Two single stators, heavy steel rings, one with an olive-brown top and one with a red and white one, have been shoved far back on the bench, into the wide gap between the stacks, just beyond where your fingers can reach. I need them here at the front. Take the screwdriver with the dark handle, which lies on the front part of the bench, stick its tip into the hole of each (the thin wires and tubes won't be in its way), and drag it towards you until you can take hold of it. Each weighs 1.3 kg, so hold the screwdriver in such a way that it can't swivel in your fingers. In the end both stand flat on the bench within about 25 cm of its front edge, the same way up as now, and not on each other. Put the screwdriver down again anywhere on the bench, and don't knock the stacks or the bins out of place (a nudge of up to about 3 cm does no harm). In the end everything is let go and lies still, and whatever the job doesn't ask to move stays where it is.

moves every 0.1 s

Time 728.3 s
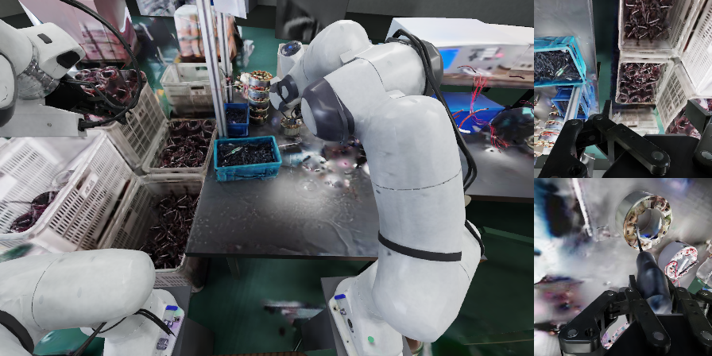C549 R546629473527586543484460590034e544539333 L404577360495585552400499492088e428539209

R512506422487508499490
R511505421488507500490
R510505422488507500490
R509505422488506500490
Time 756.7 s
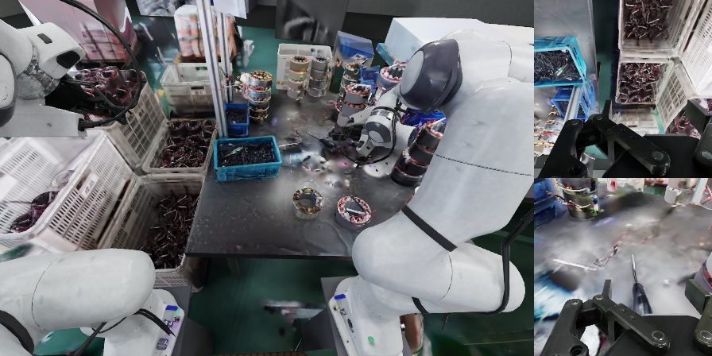C549 R588649458450547573583501556088e589534336 L404577360495585552400499492088e428539209

done
